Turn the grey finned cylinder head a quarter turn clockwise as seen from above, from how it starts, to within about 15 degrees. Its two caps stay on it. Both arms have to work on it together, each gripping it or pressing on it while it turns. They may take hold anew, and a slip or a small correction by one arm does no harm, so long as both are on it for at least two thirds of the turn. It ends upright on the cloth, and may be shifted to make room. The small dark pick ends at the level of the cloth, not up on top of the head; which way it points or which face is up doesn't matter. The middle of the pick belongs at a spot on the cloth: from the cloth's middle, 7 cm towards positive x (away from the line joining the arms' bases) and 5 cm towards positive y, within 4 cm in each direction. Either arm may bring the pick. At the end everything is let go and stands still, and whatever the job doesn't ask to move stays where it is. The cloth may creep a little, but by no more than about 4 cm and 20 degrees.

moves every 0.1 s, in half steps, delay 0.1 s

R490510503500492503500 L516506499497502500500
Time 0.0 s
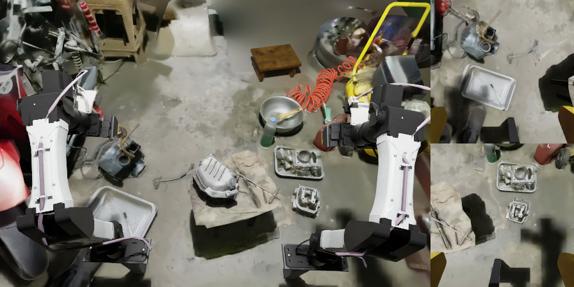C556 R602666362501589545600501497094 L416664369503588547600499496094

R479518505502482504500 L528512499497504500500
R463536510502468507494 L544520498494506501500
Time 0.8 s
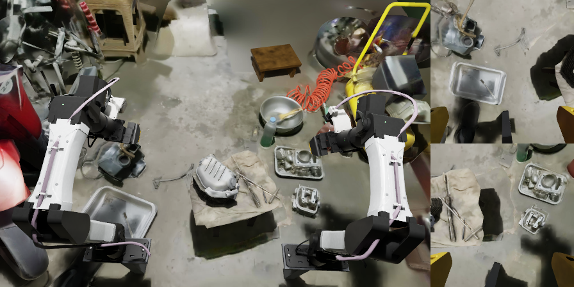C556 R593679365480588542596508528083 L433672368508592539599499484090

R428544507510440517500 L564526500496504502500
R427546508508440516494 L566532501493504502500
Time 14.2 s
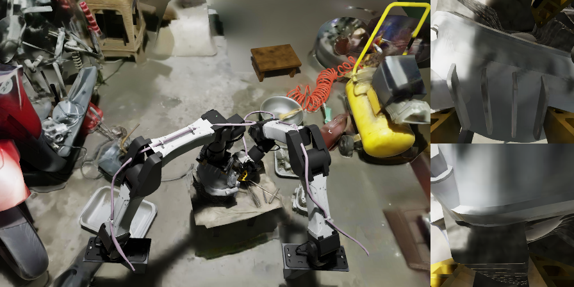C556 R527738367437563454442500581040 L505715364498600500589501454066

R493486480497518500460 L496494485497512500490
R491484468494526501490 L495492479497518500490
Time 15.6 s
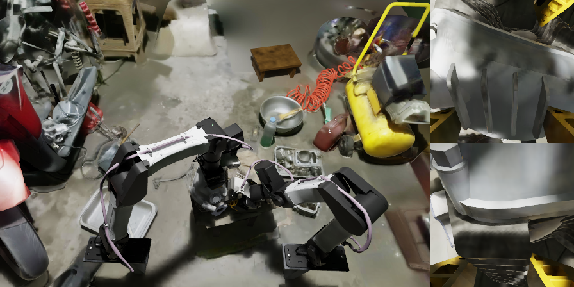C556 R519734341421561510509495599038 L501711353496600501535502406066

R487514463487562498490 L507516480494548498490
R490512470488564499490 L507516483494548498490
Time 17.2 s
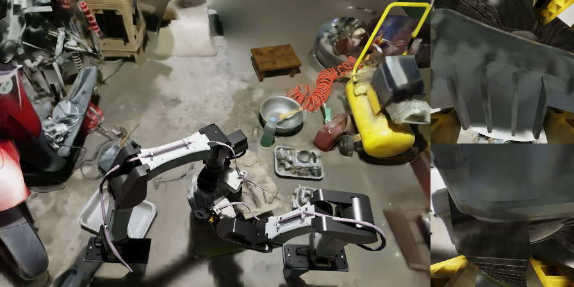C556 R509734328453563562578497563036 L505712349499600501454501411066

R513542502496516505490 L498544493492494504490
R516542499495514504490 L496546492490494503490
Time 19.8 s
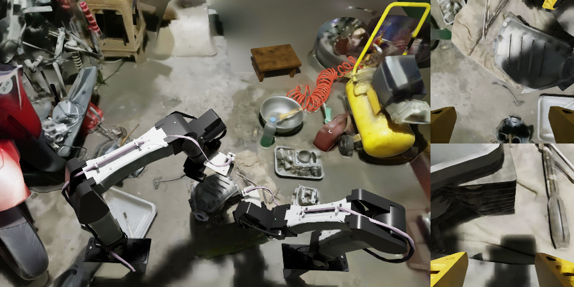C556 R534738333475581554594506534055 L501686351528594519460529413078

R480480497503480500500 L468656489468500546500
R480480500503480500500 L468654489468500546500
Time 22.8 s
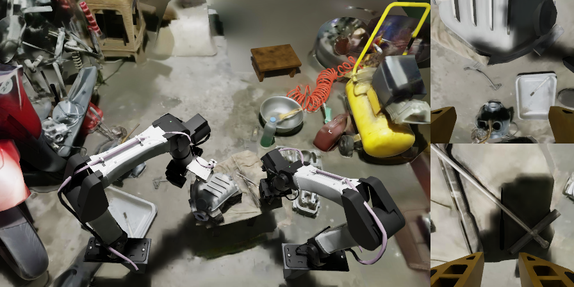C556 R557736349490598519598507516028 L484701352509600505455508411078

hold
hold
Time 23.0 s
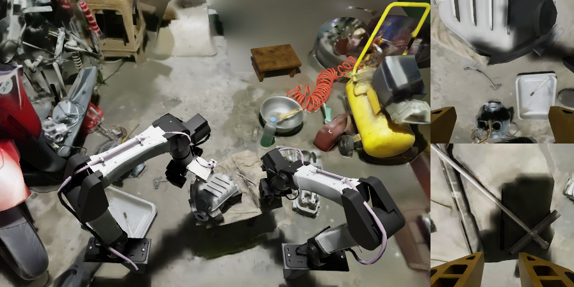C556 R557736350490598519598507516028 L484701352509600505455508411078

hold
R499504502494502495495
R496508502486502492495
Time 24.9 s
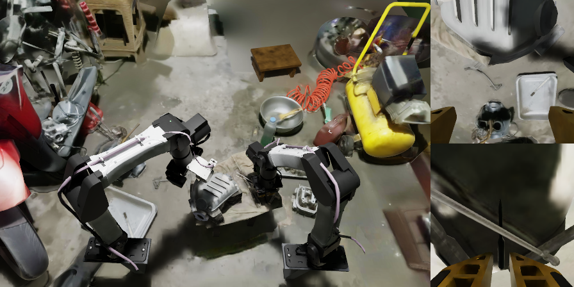C556 R556746351508599488599494515012 L484701352509599505455509411078

R499504494
R501502496
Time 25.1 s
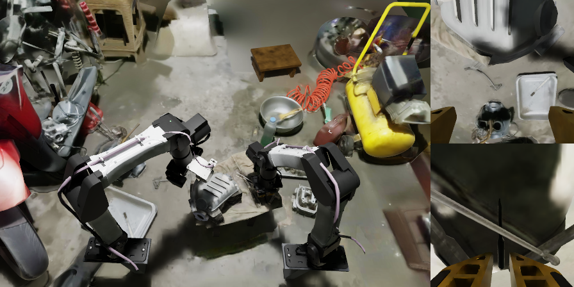C556 R556746351508599488599494515012 L484701352509599505455509411078

hold
hold
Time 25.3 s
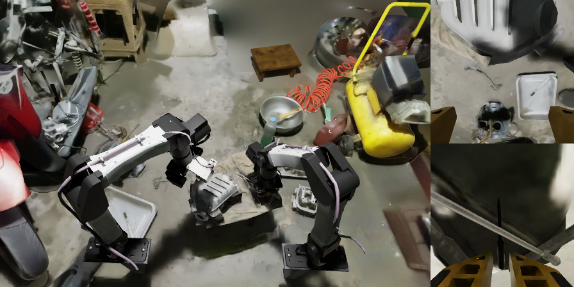C556 R556746351508599488599494514012 L484701352509599505455509411078

R500508490496500499500
R500514483490500500500
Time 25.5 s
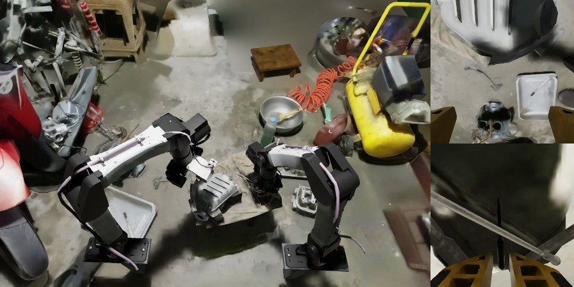C556 R556746351508599488599494514012 L484701352509599505455509411078

R503520480488500499500
R504522481490500497500
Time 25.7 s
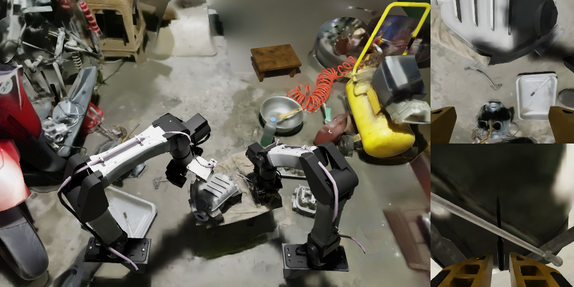C556 R556748350508598484599494514012 L484701352509599505455509411078

R505518484491500496500
R505516486492500497500
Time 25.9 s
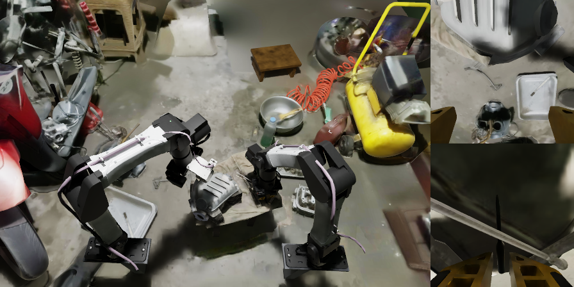C556 R556749349509598483599493514012 L484701352509599505455509411078

R504512488494500498500
R504512488494498498500
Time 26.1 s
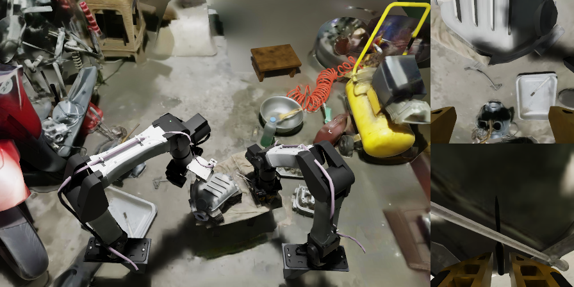C556 R556749349509598482599493513012 L484701352509599505455509411078

R504512488494498498487
R504512488494498498487
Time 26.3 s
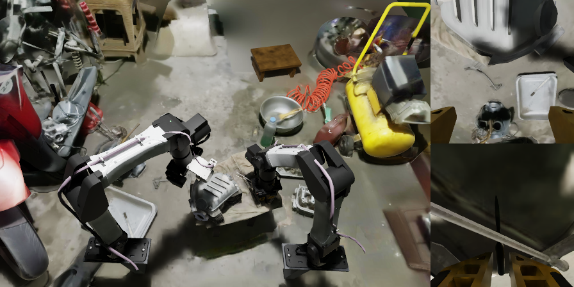C556 R555749349508598482599494513005 L484701352509599505455509411078

R508512489495498496500
R508512489495498496495
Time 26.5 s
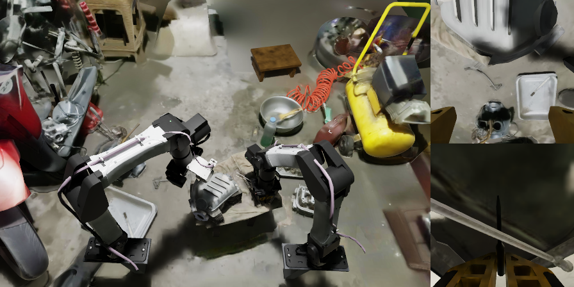C556 R555749349508598482599494513005 L484701352509599505455509411078

R508510489495498496495
R505502494498500499496
R501492498504500501496
R502492491499498502496
R502490484496498502495
R501488476492496504496
R501486468488496503496
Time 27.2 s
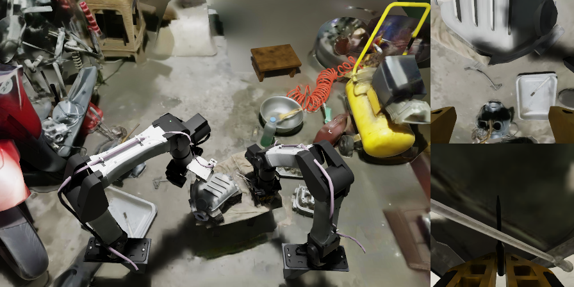C556 R555749349508598481599494513004 L484701352509599505455509411078

R500484463484494505496
R496482462483494510496
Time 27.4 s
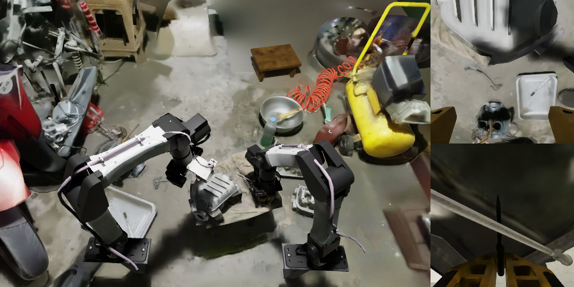C556 R556749347509597478599494514004 L484701352509599505455509411078

R498476462484496508496
R502468460485496507496
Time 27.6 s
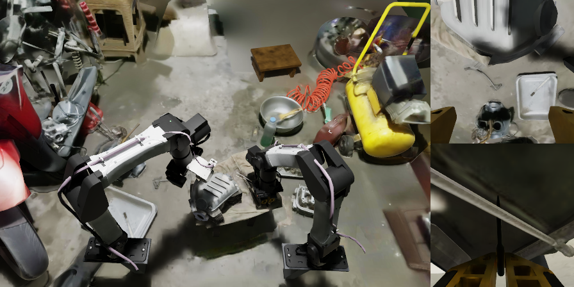C556 R557748344509596473599494515004 L484701352509599505455509411078

R499458474498498509496
R493450492512498514496
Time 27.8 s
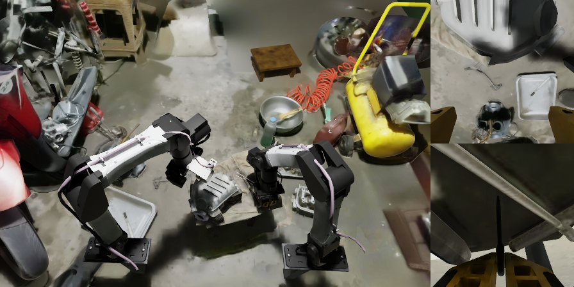C556 R558747340510594467599495515004 L484701352509599505455509411078

R490440503521498518496
R493438502523498519496
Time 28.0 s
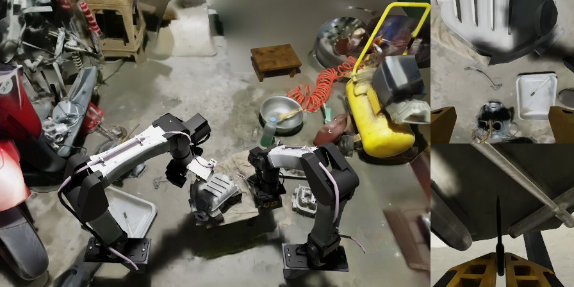C556 R557742340507596472599498515004 L484701352509599505455509411078

R496456499517496515496
R497474498510496510496
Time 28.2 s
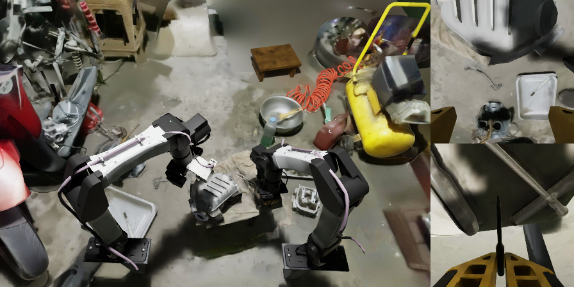C556 R557739340504597476599500515004 L484701352509599505455509411078

R498486496504496505496
R498488496504498505496
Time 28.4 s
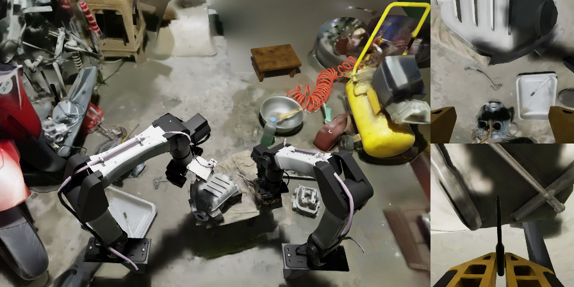C556 R557738340503597477599500515004 L484701352509599505455509411078

R497488498504498505496
R497488498504498505496
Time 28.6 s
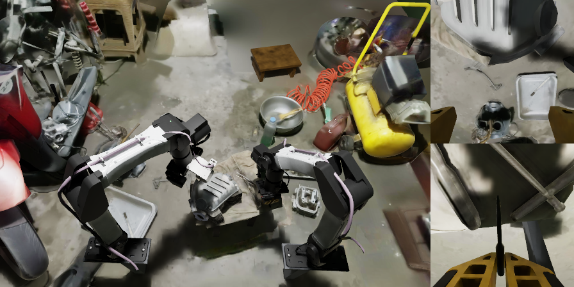C556 R557738340503597477599500515004 L484701352509599505455509411078

R498488499504498505496
R498490499
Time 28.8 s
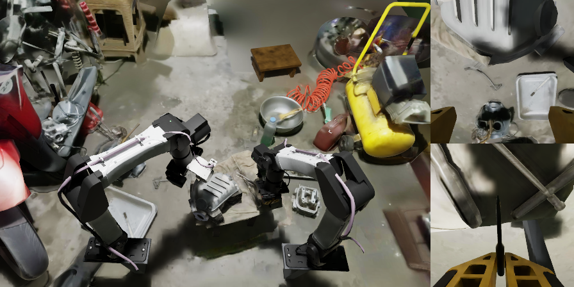C556 R557738340502597478599501515004 L484701352509599505455509411078

R498496499
hold
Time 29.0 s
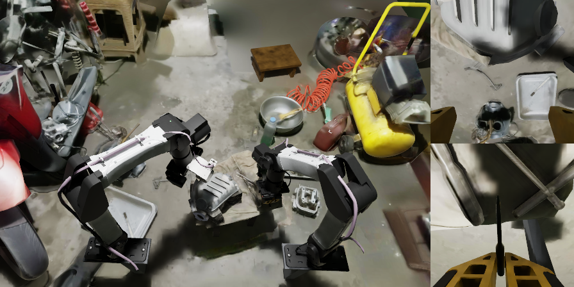C556 R556737340501598479599502516004 L484701352509599505455509411078

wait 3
R482496521503508500496
R465492541503516500496
R445488564506526499496
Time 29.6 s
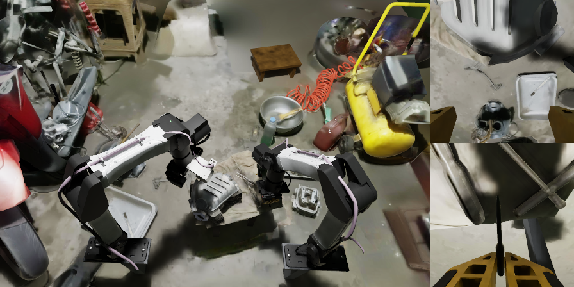C556 R555736341501598479599502515004 L484701352509599505455509411078

R435492579507532500496
R434494576506536499496
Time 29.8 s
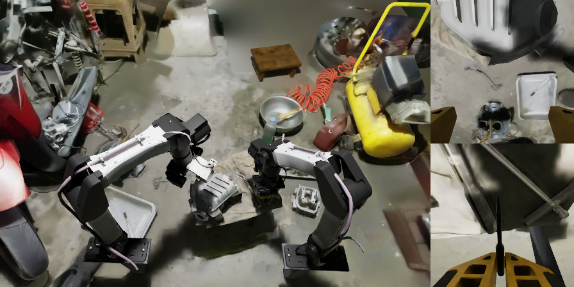C556 R550735347499598481600503509004 L484701352509599505455509411078

R453498554503530500496
R449500552503532500496
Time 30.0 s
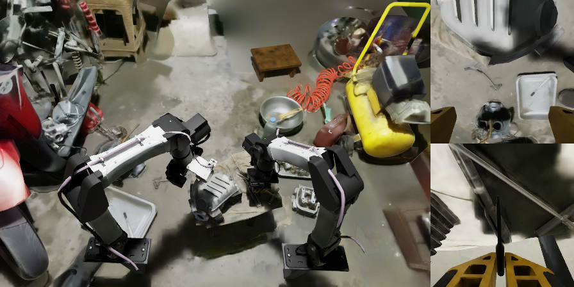C556 R546734352497598483600503502004 L484701352509599505455509411078

R443502557501534498496
R431502571503536500496
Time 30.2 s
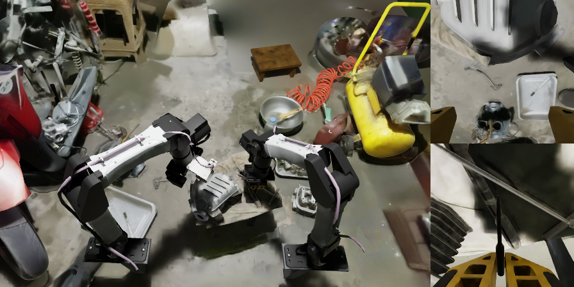C556 R542734356496599484600503495004 L484701352509599505455509411078

R448504554503530500496
R448506551502532501496
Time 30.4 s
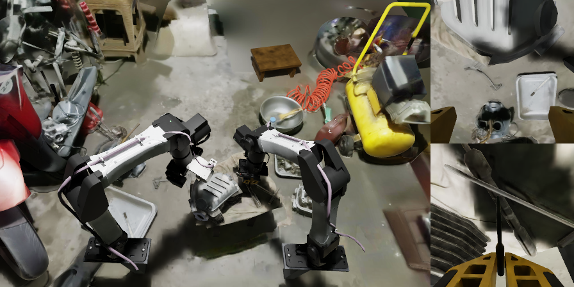C556 R538733359495599485599503490004 L484701352509599505455509411078

R440508555502536501496
R427510565502540501496
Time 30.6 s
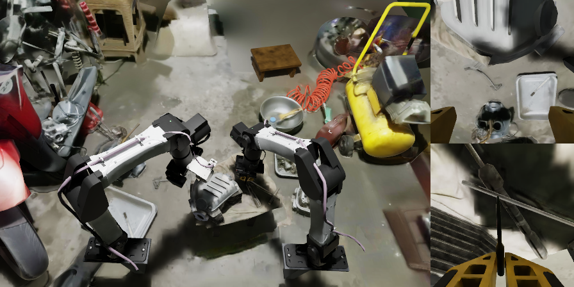C556 R535733363494599486599504484004 L484701352509599505455509411078

R448512546500532500496
R447514545500534500496
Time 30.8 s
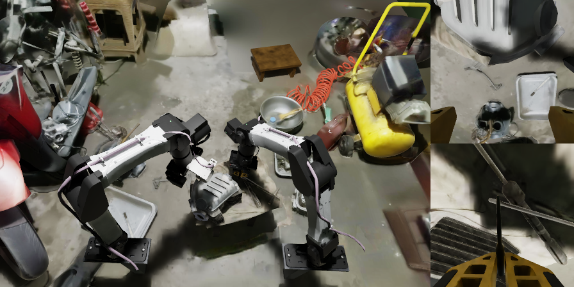C556 R529733367492599487597505476004 L484701352509599505455509411078

R439514552502536501496
R427516558500538503496
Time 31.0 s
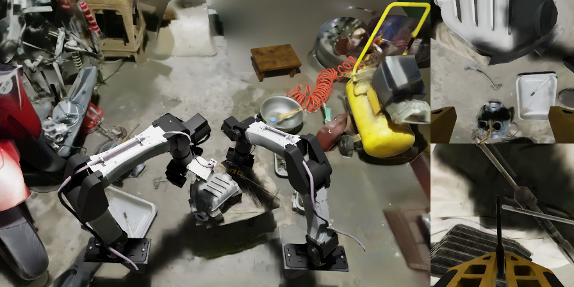C556 R524733371490599489594506467004 L484701352509599505455509411078

R428528551499540502496
R431534546497540500496
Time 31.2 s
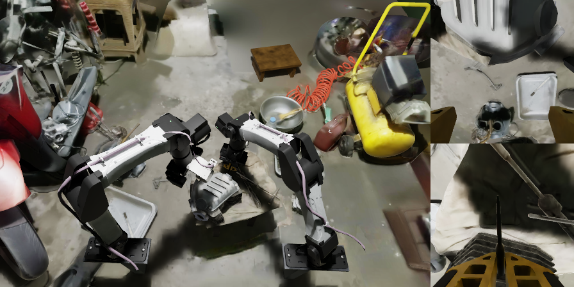C556 R520734375488599490592507462004 L484701352509599505455509411078

R451532533497532500496
R469544519494524498496
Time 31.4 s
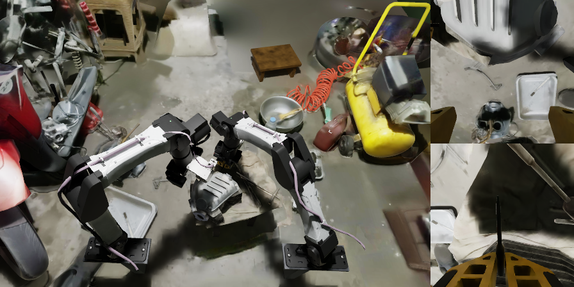C556 R514736378487599490588507453004 L484701352509599505455509411078

R481550513494516495496
R485554511492512494496
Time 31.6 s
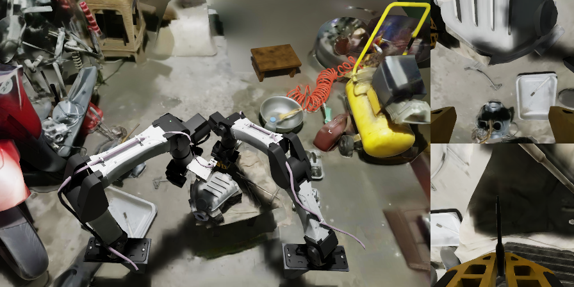C556 R513738378487599490587506450004 L484701352509599505455509411078

R487546508495508494496
R491538506496506495496
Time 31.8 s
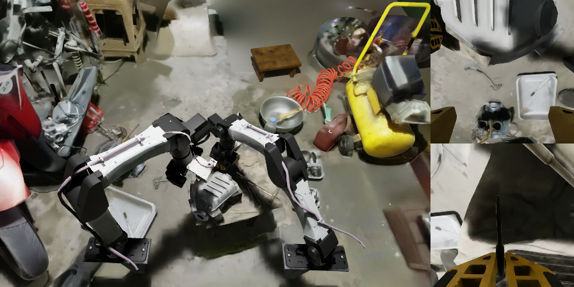C556 R512741378488599488586504449004 L484701352509599505455509411078

R490532507498504496496
R491534508498504496496
